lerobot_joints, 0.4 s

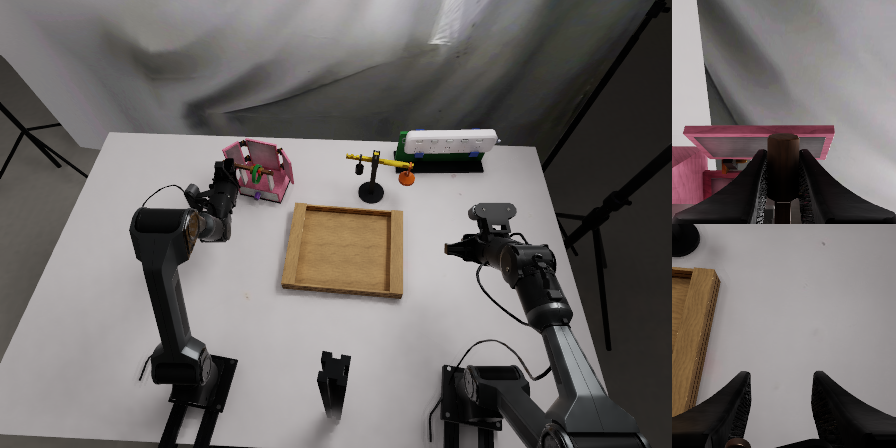R joints 2 58 -42 0 42 0, 269 -282 215, 58 4 -81, 5 -100 -1, 35. L joints 8 127 -54 -2 -65 -88, 524 313 126, 100 6 -5, 5 -2 100, 17. Camera -119 -6 930, 51 2 -86, 5 -100 0
{"right_j1.pos": 1.9, "right_j2.pos": 57.6, "right_j3.pos": -42.0, "right_j4.pos": 0.1, "right_j5.pos": 42.0, "right_j6.pos": 0.1, "right_grip.pos": 35, "left_j1.pos": 7.9, "left_j2.pos": 127.3, "left_j3.pos": -53.7, "left_j4.pos": -1.9, "left_j5.pos": -65.1, "left_j6.pos": -88.0, "left_grip.pos": 17}

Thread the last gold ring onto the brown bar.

{"right_j1.pos": 1.9, "right_j2.pos": 57.6, "right_j3.pos": -42.0, "right_j4.pos": 0.1, "right_j5.pos": 42.1, "right_j6.pos": 0.1, "right_grip.pos": 36, "left_j1.pos": 7.6, "left_j2.pos": 128.2, "left_j3.pos": -55.0, "left_j4.pos": -2.2, "left_j5.pos": -64.3, "left_j6.pos": -87.6, "left_grip.pos": 0}
